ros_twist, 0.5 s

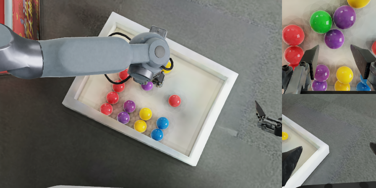R 310 -340 240, 79 21 -58, 27 -96 1, 101. L 368 -15 84, 0 0 -100, -29 -96 0, 50. Camera 122 -8 1188, 19 1 -98, 4 -100 0

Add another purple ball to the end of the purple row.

right_twist: {linear: {x: 0.000, y: 0.000, z: 0.000}, angular: {x: 0.00, y: 0.00, z: 0.00}}
right_gripper: {position: 0.101}
left_twist: {linear: {x: -0.002, y: -0.001, z: -0.062}, angular: {x: 0.00, y: 0.00, z: 0.00}}
left_gripper: {position: 0.050}
